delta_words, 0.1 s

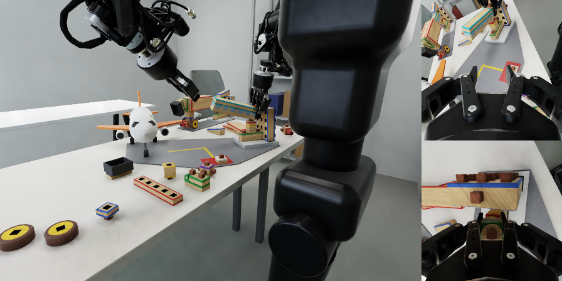R 180 174 919, -7 97 23, 27 24 -93, 32. L -57 62 630, 41 57 71, 65 37 -67, 50. Camera 296, 0 29 96, 100 0 0

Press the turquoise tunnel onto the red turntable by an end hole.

R right 9 up 1 near 5 tipaway 0 close 32 L right 0 open 2
